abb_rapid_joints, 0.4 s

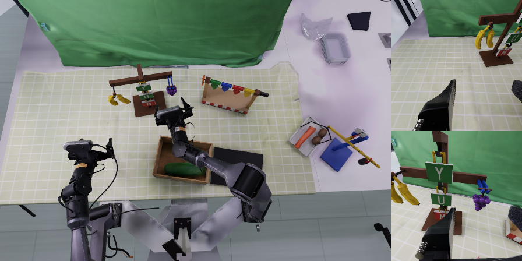R joints 53 111 -70 69 -48 -60, 408 40 185, 93 21 -29, 25 -96 10, 94. L joints 13 43 -27 -27 24 34, 255 313 192, 82 0 -57, 0 -100 -1, 96. Camera 22 1 1045, 30 -7 -95, -4 -100 6
T_ROB_R: MoveAbsJ [52.8,110.7,-70.1,68.9,-48.2,-60.0], vmax, fine, tool0;
T_ROB_R: g_MoveTo 93.8;
T_ROB_L: MoveAbsJ [12.8,42.9,-26.8,-27.4,24.1,34.1], vmax, fine, tool0;
T_ROB_L: g_MoveTo 96.0;

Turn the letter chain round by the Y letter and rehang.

T_ROB_R: MoveAbsJ [57.4,119.9,-84.7,74.9,-53.3,-64.4], vmax, fine, tool0;
T_ROB_R: g_MoveTo 86.8;
T_ROB_L: MoveAbsJ [12.8,42.9,-26.8,-27.5,24.1,34.1], vmax, fine, tool0;
T_ROB_L: g_MoveTo 96.9;
